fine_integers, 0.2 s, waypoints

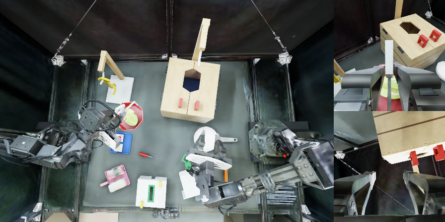R 25 -146 231, 87 -15 -47, 28 94 21, 42. L 94 162 301, 65 -56 -51, -63 -77 4, 10. Camera -1 1 881, 17 2 -98, 0 -100 -2
2463,-14616,23139,4230,20197,454,4192,9394,16173,30062,23205,-7999,12909,981

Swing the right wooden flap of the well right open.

3756,-12985,23447,3458,18760,-51,4152,10129,20082,24498,23899,-7311,13721,0
